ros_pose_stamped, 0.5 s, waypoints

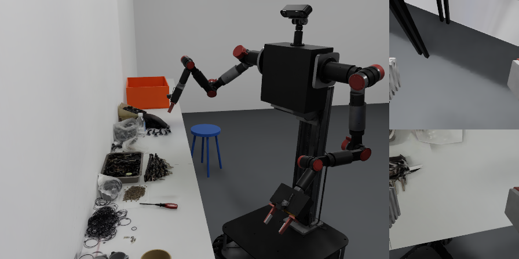R 422 -600 277, 31 -26 -91, -63 -77 1, 70. L 548 396 81, 75 2 -67, 0 -100 -2, 70. Base. Camera 1411 1141 872, -52 -78 -34, -83 56 0
right_pose: {position: {x: 0.4218, y: -0.5995, z: 0.2775}, orientation: {x: 0.922, y: -0.328, z: 0.195, w: 0.073}}
right_gripper: {position: 0.0700}
left_pose: {position: {x: 0.5481, y: 0.3957, z: 0.0806}, orientation: {x: -0.912, y: 0.005, z: -0.409, w: 0.011}}
left_gripper: {position: 0.0700}
base: {forward: 0.0000, left: 0.0000, turn_left: 0.000}

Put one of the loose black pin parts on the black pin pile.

right_pose: {position: {x: 0.4220, y: -0.5993, z: 0.2777}, orientation: {x: 0.922, y: -0.325, z: 0.195, w: 0.073}}
left_pose: {position: {x: 0.5481, y: 0.3957, z: 0.0805}, orientation: {x: -0.912, y: 0.005, z: -0.409, w: 0.011}}
base: {forward: 0.0252, left: 0.0039, turn_left: 0.037}
